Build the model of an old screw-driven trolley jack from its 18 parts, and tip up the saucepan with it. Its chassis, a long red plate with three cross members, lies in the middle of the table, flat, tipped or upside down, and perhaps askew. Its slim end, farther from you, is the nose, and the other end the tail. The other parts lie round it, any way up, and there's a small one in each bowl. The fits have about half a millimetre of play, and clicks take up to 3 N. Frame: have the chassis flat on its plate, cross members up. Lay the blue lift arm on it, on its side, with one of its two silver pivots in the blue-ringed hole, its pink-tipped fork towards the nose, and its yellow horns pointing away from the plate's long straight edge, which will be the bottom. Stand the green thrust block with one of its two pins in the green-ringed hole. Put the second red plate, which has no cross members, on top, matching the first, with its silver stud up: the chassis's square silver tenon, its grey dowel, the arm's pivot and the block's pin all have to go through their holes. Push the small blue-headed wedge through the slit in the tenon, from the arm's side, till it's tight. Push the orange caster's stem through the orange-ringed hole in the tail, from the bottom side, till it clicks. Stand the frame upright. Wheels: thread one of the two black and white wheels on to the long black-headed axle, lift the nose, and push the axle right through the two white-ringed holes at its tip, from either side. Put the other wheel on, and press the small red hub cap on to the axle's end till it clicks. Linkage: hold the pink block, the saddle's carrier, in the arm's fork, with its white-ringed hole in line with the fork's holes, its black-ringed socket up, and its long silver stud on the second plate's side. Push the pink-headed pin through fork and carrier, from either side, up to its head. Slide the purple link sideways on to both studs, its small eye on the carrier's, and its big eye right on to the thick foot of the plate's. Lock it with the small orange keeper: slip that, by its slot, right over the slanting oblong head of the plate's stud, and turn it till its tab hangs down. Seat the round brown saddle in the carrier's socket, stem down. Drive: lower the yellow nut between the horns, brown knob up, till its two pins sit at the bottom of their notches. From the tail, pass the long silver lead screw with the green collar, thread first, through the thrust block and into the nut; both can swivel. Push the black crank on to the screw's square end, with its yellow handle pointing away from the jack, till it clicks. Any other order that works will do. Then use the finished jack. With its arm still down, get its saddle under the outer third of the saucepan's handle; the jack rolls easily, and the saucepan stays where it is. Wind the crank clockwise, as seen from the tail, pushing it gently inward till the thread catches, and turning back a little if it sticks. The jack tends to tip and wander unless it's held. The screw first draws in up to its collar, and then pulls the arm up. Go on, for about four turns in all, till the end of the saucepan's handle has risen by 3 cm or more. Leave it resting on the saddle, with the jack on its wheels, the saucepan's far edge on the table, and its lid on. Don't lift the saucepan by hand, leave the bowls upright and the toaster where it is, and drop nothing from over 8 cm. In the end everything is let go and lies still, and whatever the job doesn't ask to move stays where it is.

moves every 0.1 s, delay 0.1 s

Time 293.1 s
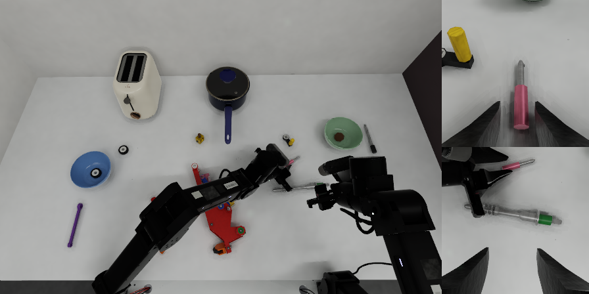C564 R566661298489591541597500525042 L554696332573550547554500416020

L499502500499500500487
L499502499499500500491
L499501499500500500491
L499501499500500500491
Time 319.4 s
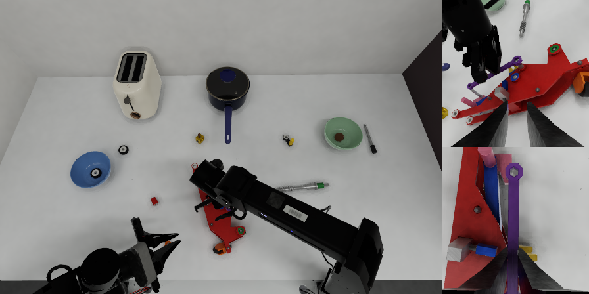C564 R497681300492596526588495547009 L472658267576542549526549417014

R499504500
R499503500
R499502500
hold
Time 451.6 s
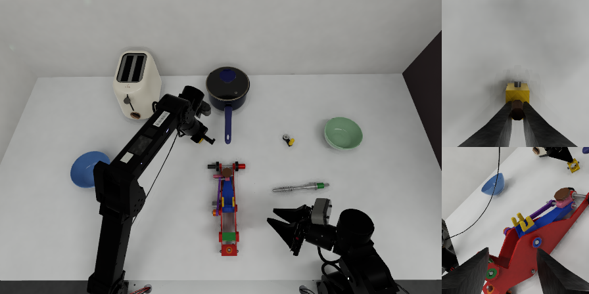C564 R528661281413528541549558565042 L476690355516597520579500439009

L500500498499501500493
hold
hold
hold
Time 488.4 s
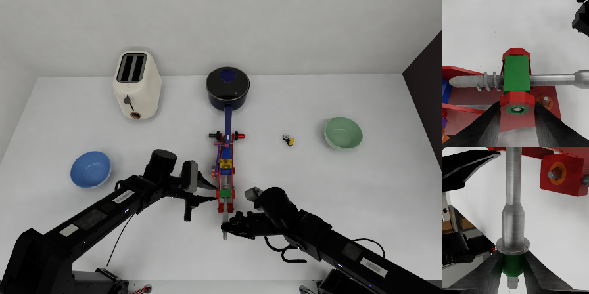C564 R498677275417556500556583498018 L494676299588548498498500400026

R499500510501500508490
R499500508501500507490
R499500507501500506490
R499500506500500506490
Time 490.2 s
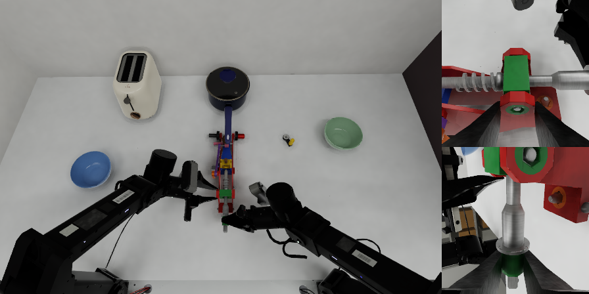C564 R497677279411545500545589498018 L494676299588548498498500400026

R500499506501500497490
R500500506501500495490
R501501506501500494490
R501502507500501493490
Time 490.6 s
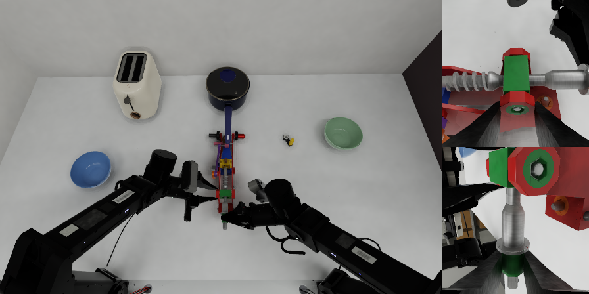C564 R497676281412547500547588498018 L494676299588548498498500400026

R501503507500501493490
R502503506500500493490
R502503506501500493490
R502502506501500493490
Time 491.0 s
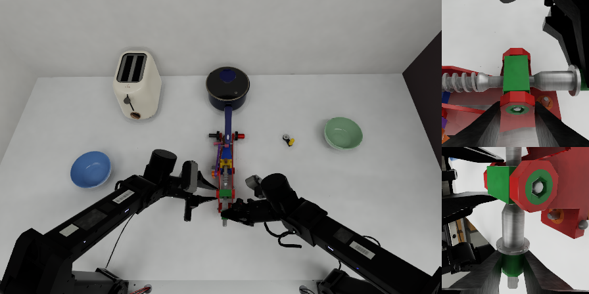C564 R497677283416554500554584498018 L494676299588548498498500400026

R501502506501500494490
R501502504500500495490
R501502502500500496490
R501502501
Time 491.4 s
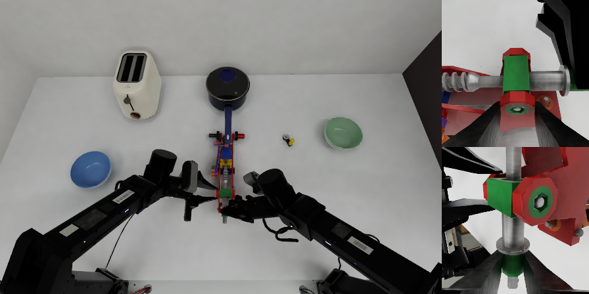C564 R497677285419559500559581498018 L494676299588548498498500400026

R502502501
R501501500
hold
hold
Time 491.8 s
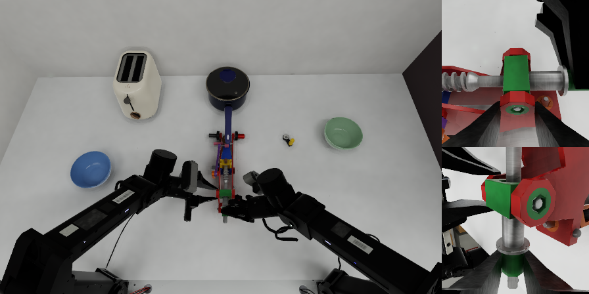C564 R498677285420559500559580498018 L494676299588548498498500400026

hold
hold
R500500502500500498490
R500500504500500496490
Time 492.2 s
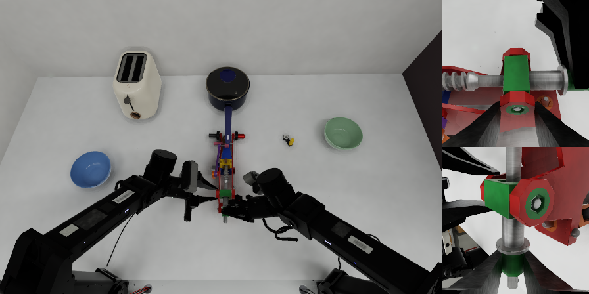C564 R498677285420560501560580498018 L494676299588548498498500400026

R501501505500500494490
R501502505500500494490
R501502505500500493490
R501501505500500493490
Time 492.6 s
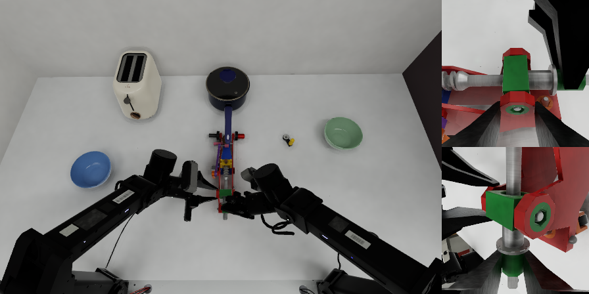C564 R498677288425566501566575498018 L494676299588548498498500400026

R501501504500500494490
R501501504500500495490
R501501504
R501501504
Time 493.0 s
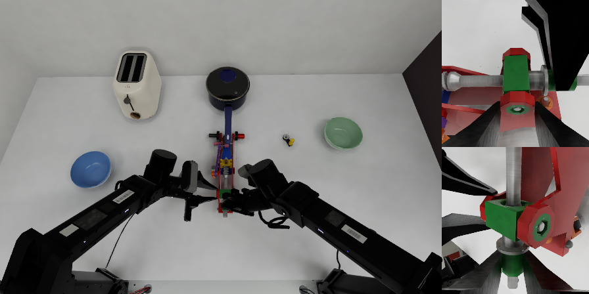C564 R498677289429571500571571498018 L494676299588548498498500400026

R501501503
hold
hold
hold
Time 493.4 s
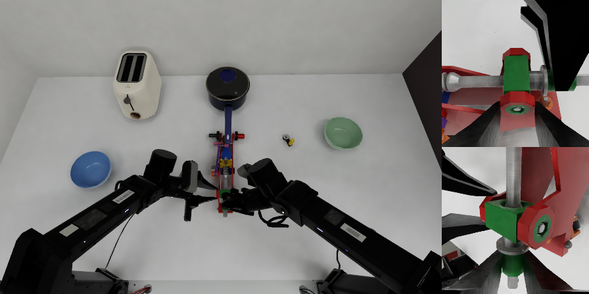C564 R498677289430571500571570499018 L494676299588548498498500400026

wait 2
R500500501500501500514
R500500501500500500512
R500500501500500500509
R499500498
R499500497
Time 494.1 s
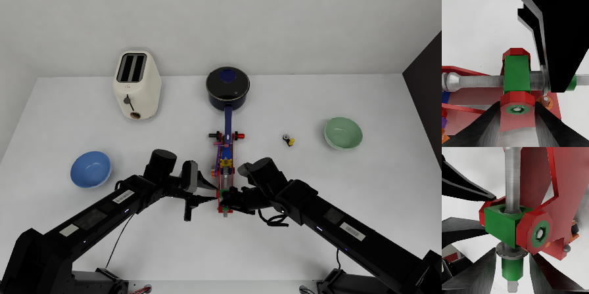C564 R498678290430571501571570498028 L494676299588548498498500400026

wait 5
R505495499
R510491499
R523482504505500500507
R534476510510501499507
R546483527519503496500
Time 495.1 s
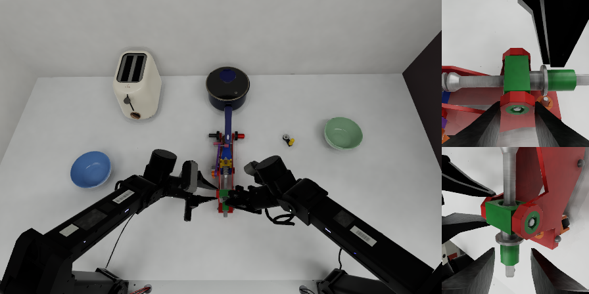C564 R504673291430571503571570499033 L494676299588548498498500400026

R553493541525504493500
R555504551527505489500
R553507554527504487500
R551509556527502485500
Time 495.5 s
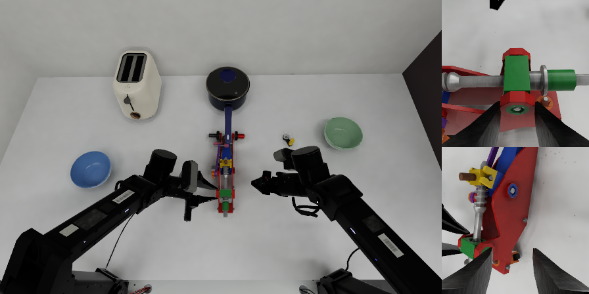C564 R526671310439572532579560515035 L494676299588548498498500400026

R550512558525501483500
R548515559524499480500
R547515559523498479500
R543516560522496478500
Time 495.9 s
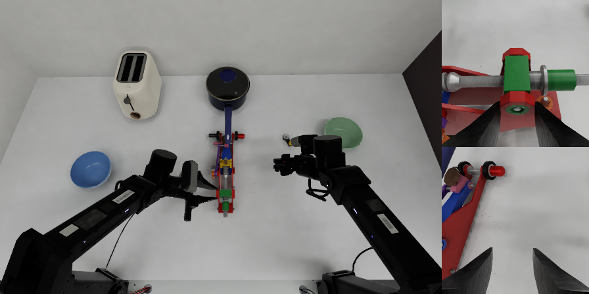C564 R543677329453572551588539526035 L494676299588548498498500400026

R541519559521495478500
R528523548517494480500
R518525538514493483500
R507520525509495490500
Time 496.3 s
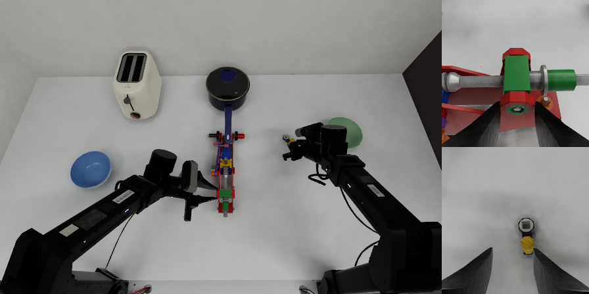C564 R557688349469570565592506538035 L494676299588548498498500400026

R501514515505497496500
R499505508503499499500
R499501504
hold
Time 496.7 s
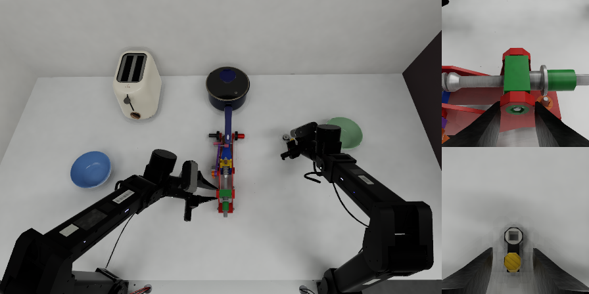C564 R557692353469568567591501541035 L494676299588548498498500400026

hold
hold
R498504505
R497507508
R496509509
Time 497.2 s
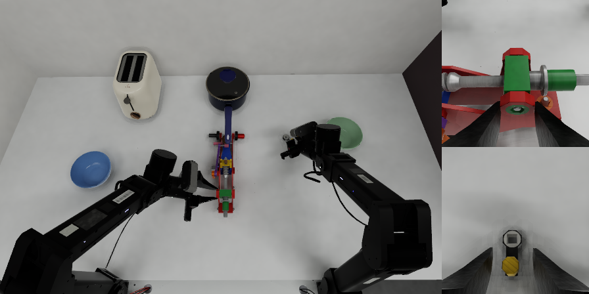C564 R557693354470568567591501541035 L494676299588548498498500400026

R496507509
R497506508
R498505507
R498504506
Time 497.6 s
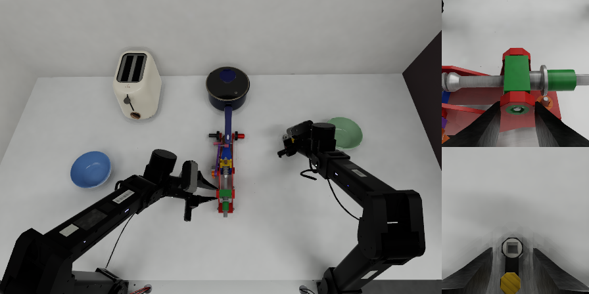C564 R555695357469568567591500541035 L494676299588548498498500400026

R498504505
R498505505
R499504504
R500502503
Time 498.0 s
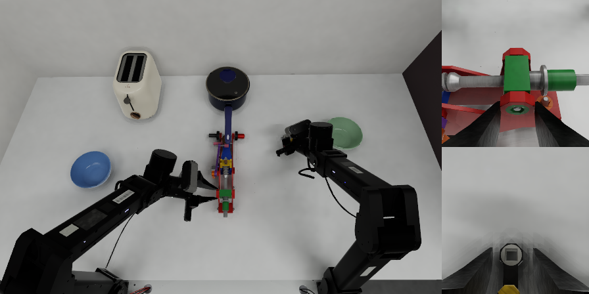C564 R555697359470568567591500541035 L494676299588548498498500400026

R500501503
R500502502499501500465
R500502501499501500465
R500501500499501500479
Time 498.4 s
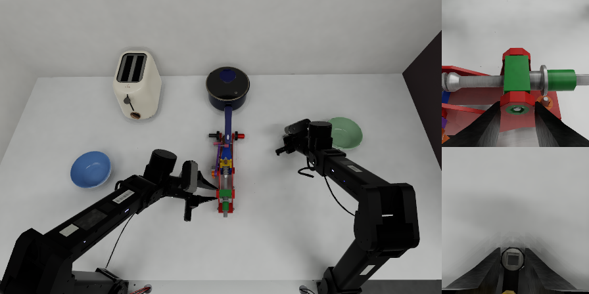C564 R555697360470568567591500541020 L494676299588548498498500400026

R500502499499501500481
R500502499499500500481
R500501499500500500481
hold
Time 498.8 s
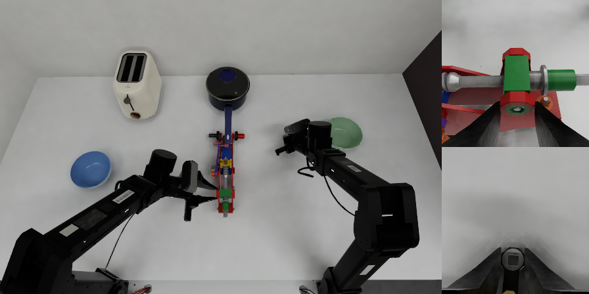C564 R554697360470568567591500541020 L494676299588548498498500400026

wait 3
R500492499
R500483499500500499490
R490467483503493488490
R481455469508486477490
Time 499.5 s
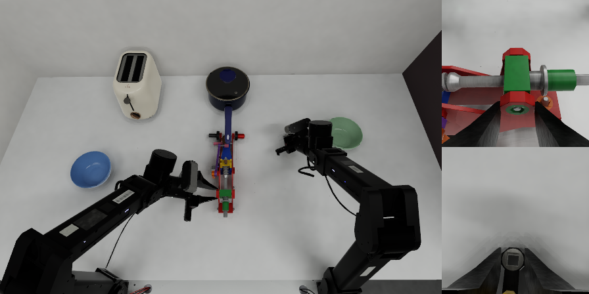C564 R554694358471569566591498541020 L494676299588548498498500400026

R470457452511478470490
R468466443510475468490
R466473439510473468490
R465475438512471469490
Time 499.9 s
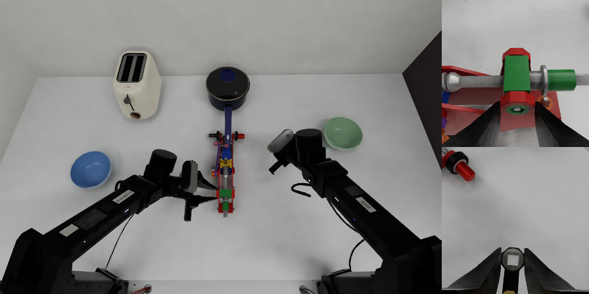C564 R540677337476569569564458565020 L494676299588548498498500400026

R464480437514468469490
R463482437515467470490
R462486437517465471490
R462488437519463471490
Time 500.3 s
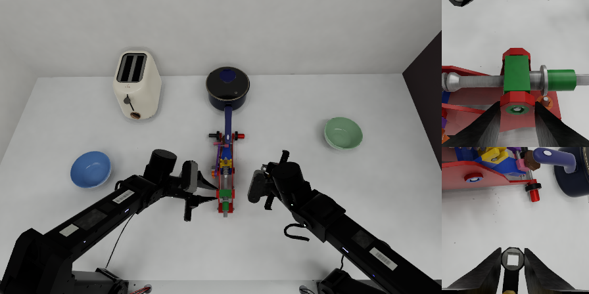C564 R524670312469565569511430571020 L494676299588548498498500400026

R463493439521463472490
R463495441523463474490
R462500445526465476490
R461503448528466478490
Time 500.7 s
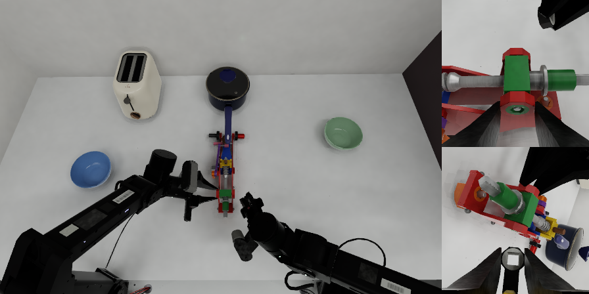C564 R508669287454559567454420539020 L494676299588548498498500400026

R470510468526476481490
R478515485524485484490
R489512502516494491490
R495506510508498498490
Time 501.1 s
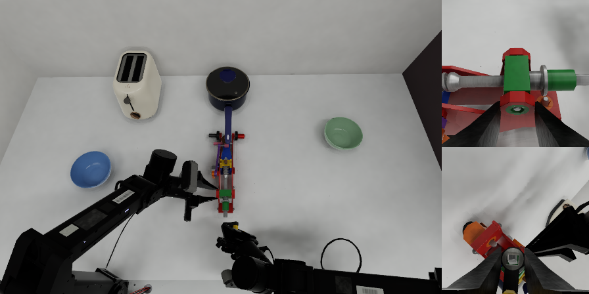C564 R498677278449551569431428503020 L494676299588548498498500400026

R498499509503500502490
R499498503
R499497500
R499498500
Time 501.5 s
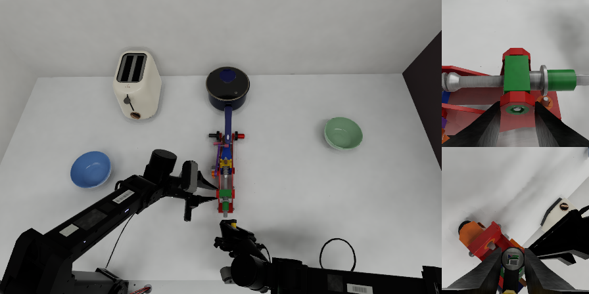C564 R498677280450549571431427502020 L494676299588548498498500400026

R499497500
R499497500
R499498500
R500498500
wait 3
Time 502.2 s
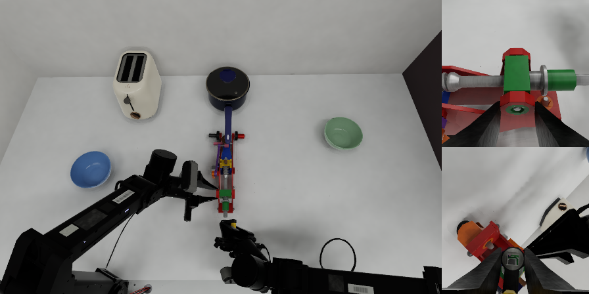C564 R498676280449549571432427501020 L494676299588548498498500400026

hold
R500500501500500498490
R500500501500500496490
R501501502500500493490
R502503502499500491490
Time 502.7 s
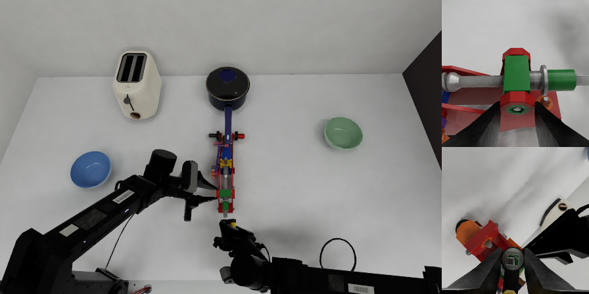C564 R498676280450550571430429501020 L494676299588548498498500400026

R502503502499499492490
R502503501500499493490
R501503500500500495490
hold
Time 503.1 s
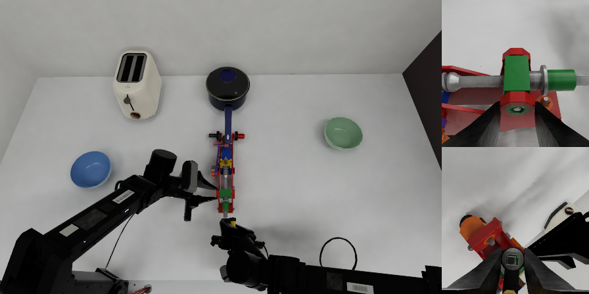C564 R498676281453554570425434501020 L494676299588548498498500400026

hold
hold
hold
hold
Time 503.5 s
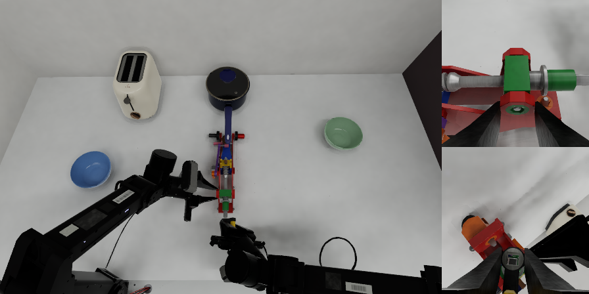C564 R498677281454555570424435501020 L494676299588548498498500400026

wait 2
R500500501
R500500502
R500499503
R500499503
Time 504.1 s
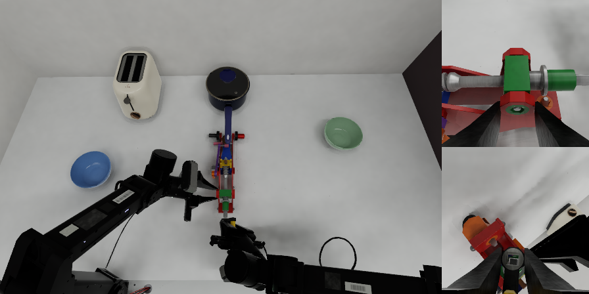C564 R499677281455555570424436502020 L494676299588548498498500400026

R499500503
R499500504
R498499504
R499500504
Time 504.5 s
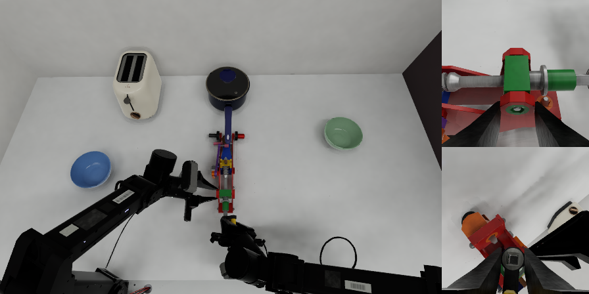C564 R499677283455555571424435502020 L494676299588548498498500400026

R499500502
hold
hold
hold
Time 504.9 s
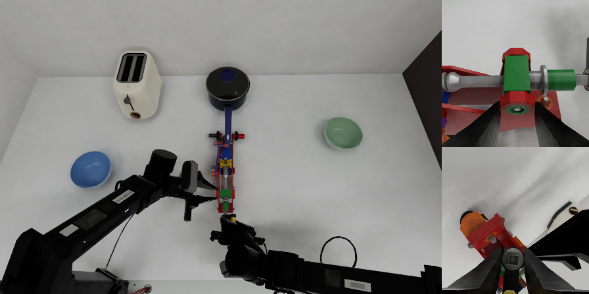C564 R499677283455555570424435502020 L494676299588548498498500400026

R499500503
R499500506
R500499508
R499499508
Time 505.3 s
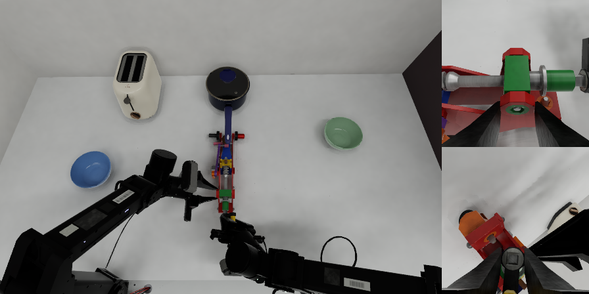C564 R499677285455555570424435502020 L494676299588548498498500400026

R499499507501499501490
R500499506
R500500506
R500499504
